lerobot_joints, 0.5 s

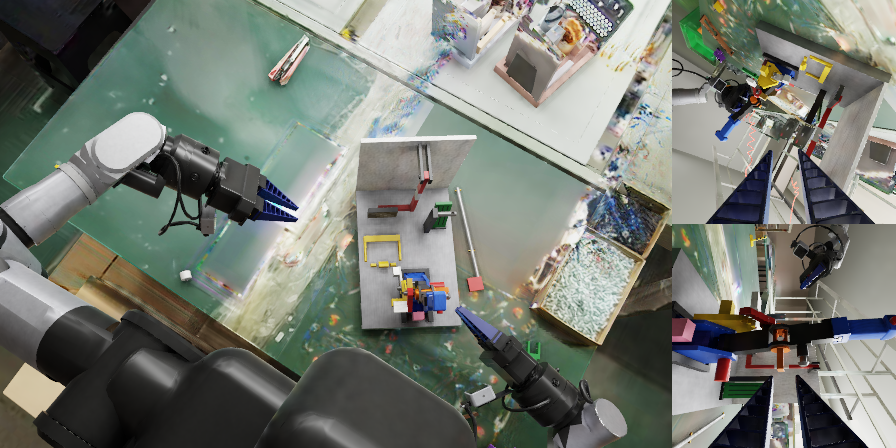R joints -21 -44 37 -62 -157 72 49, 337 -103 159, 16 99 2, -5 -1 100, 24. L joints 5 74 -3 -99 -44 -63 147, 316 240 229, 19 -83 -52, 72 48 -50, 27. Camera 118 25 1130, 24 15 -96, 53 -85 0
{"right_j1.pos": -20.8, "right_j2.pos": -43.6, "right_j3.pos": 36.8, "right_j4.pos": -62.0, "right_j5.pos": -157.3, "right_j6.pos": 72.2, "right_j7.pos": 49.2, "right_grip.pos": 24, "left_j1.pos": 4.7, "left_j2.pos": 74.0, "left_j3.pos": -2.6, "left_j4.pos": -99.2, "left_j5.pos": -43.7, "left_j6.pos": -63.4, "left_j7.pos": 147.1, "left_grip.pos": 26}

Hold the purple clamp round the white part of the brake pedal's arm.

{"right_j1.pos": -25.0, "right_j2.pos": -50.4, "right_j3.pos": 36.2, "right_j4.pos": -61.2, "right_j5.pos": -151.5, "right_j6.pos": 93.1, "right_j7.pos": 36.5, "right_grip.pos": 49, "left_j1.pos": 4.7, "left_j2.pos": 74.0, "left_j3.pos": -2.6, "left_j4.pos": -99.2, "left_j5.pos": -43.7, "left_j6.pos": -63.4, "left_j7.pos": 147.1, "left_grip.pos": 27}
